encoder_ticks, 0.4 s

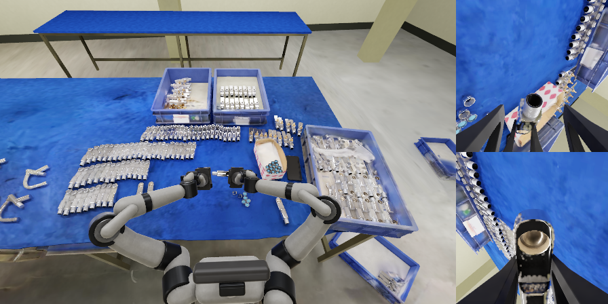R joints 39 151 82 -131 -97 -35 -3, 490 -28 143, 68 32 -67, -72 9 -69, 28. L joints 27 138 75 -142 -100 -38 3, 463 84 181, 69 -26 -68, 72 8 69, 54. Camera -69 18 1013, 63 -3 -77, -4 -100 2
2492,3762,2985,563,939,1653,2018,28,2355,3613,2905,434,913,1620,2085,54

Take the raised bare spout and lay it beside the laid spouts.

2490,3781,2981,573,901,1678,2023,0,2355,3623,2924,421,901,1642,2076,55
